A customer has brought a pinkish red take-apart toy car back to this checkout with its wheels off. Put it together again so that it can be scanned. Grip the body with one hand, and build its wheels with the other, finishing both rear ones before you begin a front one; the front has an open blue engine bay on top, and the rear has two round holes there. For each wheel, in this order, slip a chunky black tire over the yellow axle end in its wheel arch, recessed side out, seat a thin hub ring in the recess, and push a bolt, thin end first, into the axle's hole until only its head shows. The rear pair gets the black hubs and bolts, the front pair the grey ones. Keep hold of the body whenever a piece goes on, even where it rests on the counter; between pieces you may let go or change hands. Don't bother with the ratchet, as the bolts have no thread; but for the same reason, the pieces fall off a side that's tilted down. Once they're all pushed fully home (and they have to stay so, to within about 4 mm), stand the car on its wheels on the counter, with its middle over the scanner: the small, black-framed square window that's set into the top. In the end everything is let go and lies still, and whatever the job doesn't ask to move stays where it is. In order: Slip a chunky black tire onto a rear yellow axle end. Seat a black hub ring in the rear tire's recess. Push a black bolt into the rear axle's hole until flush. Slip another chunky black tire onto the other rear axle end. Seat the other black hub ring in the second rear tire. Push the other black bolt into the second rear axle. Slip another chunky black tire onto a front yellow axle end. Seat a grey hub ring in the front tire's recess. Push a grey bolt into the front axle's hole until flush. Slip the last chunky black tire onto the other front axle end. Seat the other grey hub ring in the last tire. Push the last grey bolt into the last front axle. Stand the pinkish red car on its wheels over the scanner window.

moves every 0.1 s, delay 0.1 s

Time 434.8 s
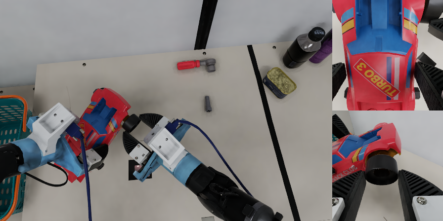C570 R479638288428533562565499576045 L453641283538582543575500434094

R498500502
R498500502
R498500502
R498500502
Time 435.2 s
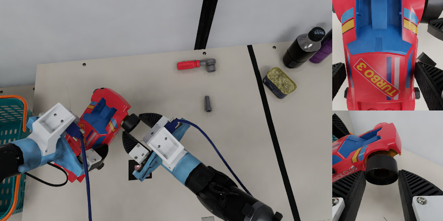C570 R479638288429533562565499576045 L453641283538582543575500434094

hold
hold
hold
hold
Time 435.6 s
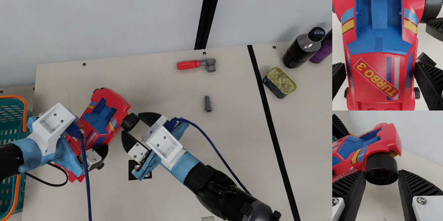C570 R478638288429533562565499576045 L453641283538582543575500434094

R499499503498499498490
R498498505496498495490
R497499506493498493490
R497499506492499492490
R499500504495500494490
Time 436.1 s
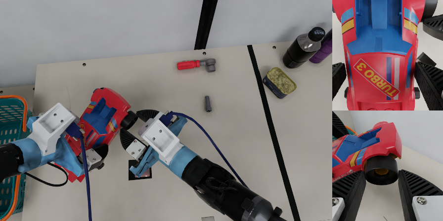C570 R477637290430542558564500577045 L453641283538582543575500434094

R501501502497500496490
R502501501499500499514
R502502501500500499511
R502502501500500500508
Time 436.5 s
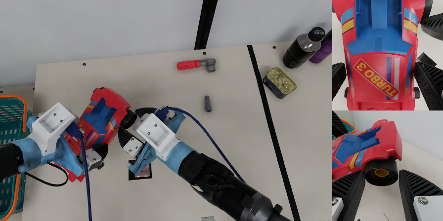C570 R477637290431545557564500577055 L453641283538582543576500435094

R502502502
R502501501
hold
R505501495
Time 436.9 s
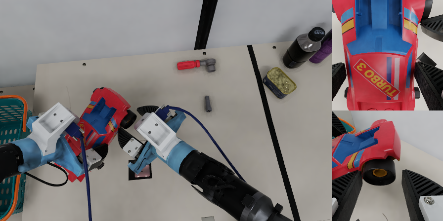C570 R477637291431545557564500577055 L453641283538582543576500435094

R510501491
R514501487
R515500485
R510499490
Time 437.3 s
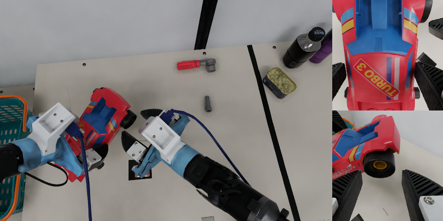C570 R480638288431545557564500577055 L453641283538582543576500435094

R506499494
R502498497
R501498497
R501498498
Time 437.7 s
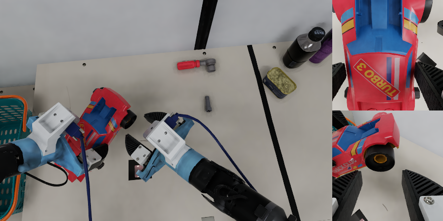C570 R482638287431545557564499577055 L453641283538582543576500435094

R501498498
R501499498
hold
hold
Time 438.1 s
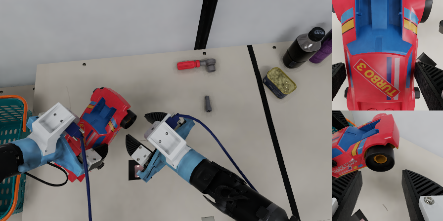C570 R482637286431545557564499577055 L453641283538582543576500434094

hold
hold
R507502493
R514504486
R524520484493501493500
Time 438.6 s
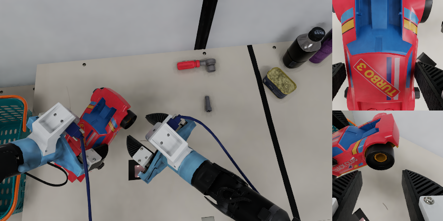C570 R484638285431544557564500577055 L453641283538582543576500434094

R530534486487502486500
R536545486481503479500
R541552483477503475500
R544551481473504473500
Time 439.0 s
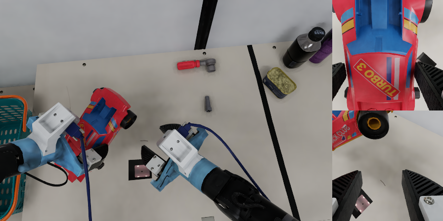C570 R495649279443565550566500575055 L453641283538582543576500434094

R544546482471505472500
R548540480470506470500
R552537477469507469500
R553532475471507471500
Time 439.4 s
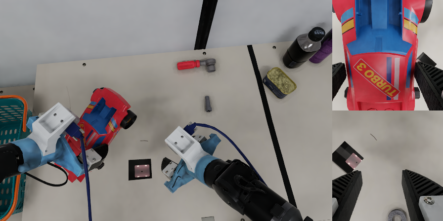C570 R509662273469591528571502570055 L453641283538582543576500434094

R551528475473506473500
R546526476476506476500
R543523477479505478500
R529522485486504485500
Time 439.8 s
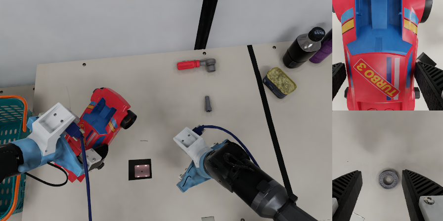C570 R523670266495600504576501565055 L453641283538582543576500434094

R517522492492502491500
R509516497496501496500
R507511498497500497500
R506506499498500497500
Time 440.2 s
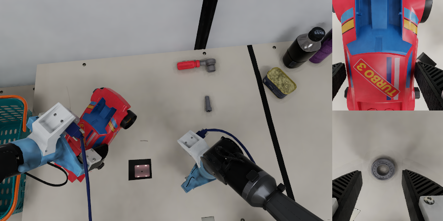C570 R526674264500600499577500563055 L453641283538582543576500434094

R505504499498500497500
R505504498498500497500
R505504498
R504502499
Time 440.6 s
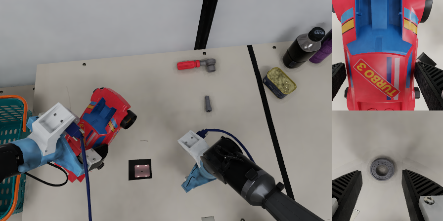C570 R526675264501600498577500564055 L453641283538582543576500434094

R504501499
R502501499
hold
hold
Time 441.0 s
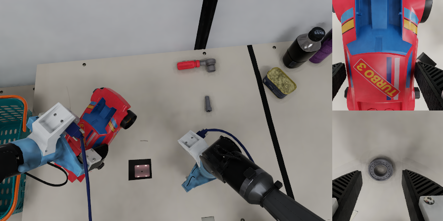C570 R527675264502600498577499564055 L453641283538582543576500434094

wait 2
R499506497500500501500
R498513496
R498516495
R497516497
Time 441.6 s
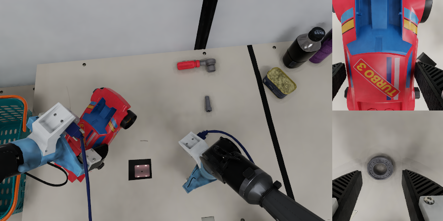C570 R528678263503600497577499564055 L453641283538582543576500434094

R497512499
R496509500
R497506499
R497504499
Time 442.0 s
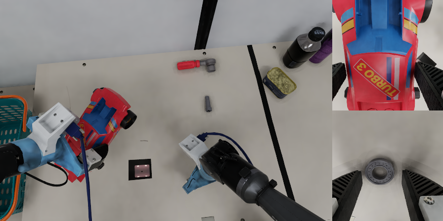C570 R528680263503600497577499563055 L453641283538582543576500434094

R497503499
R497502499
R497502499
R497502499
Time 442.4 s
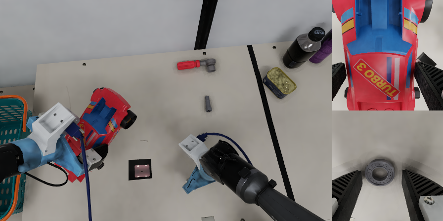C570 R528681263503600497577499564055 L453641283538582543576500434094

R498501499
hold
hold
hold
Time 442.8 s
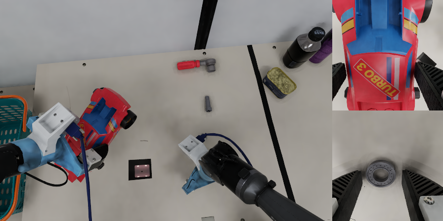C570 R527681263503600498577500564055 L453641283538582543576500434094

R500500500501500500471
R500500500501500500471
R500500500500500500483
R500500500500500501488
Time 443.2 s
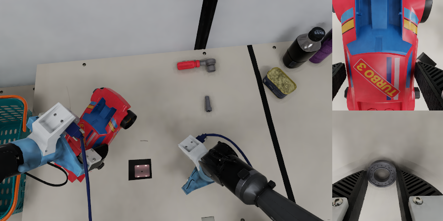C570 R527681263502600498577499563039 L453641283538582543576500434094

R500500500500500501488
R500500501500500500488
R500489500
R500479500
R489470510507499506490
R478464520515498512490
R466462528522496518490
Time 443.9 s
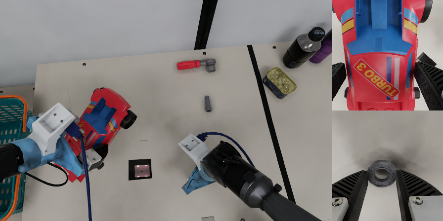C570 R525675264498600503577500564039 L453641283538582543576500434094

R458461533526496522490
R451459536531495527490
R449458535534494531490
R450452531535494532490
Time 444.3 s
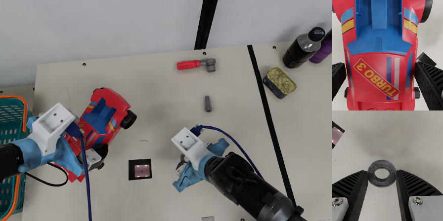C570 R511664274470590532573500568039 L453641283538582543576500434094

R450444527535494533490
R453441522531494530490
R456440518528494528490
R460446515523494523490
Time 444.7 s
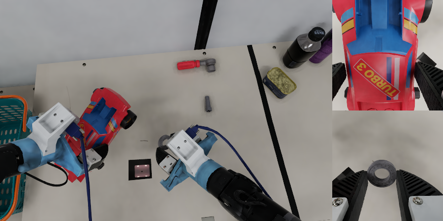C570 R496650281441560555569501573039 L453641283538582543576500434094

R462450513519495519490
R469466512512496511490
R475479512507498506490
R484485510504499503490
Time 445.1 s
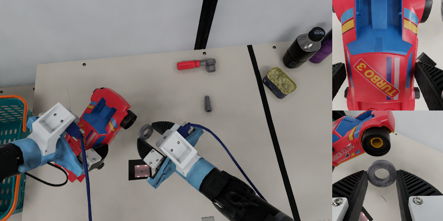C570 R486640285431542559565500576039 L453641283538582543576500434094

R490488506503499502490
R494490504
R495490504
R495491504
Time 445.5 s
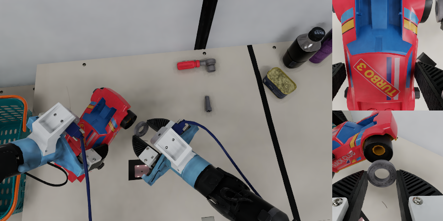C570 R484640285431542559565500576039 L453641283538582543576500434094

R495490504
R496492503
R498495502
R499498501
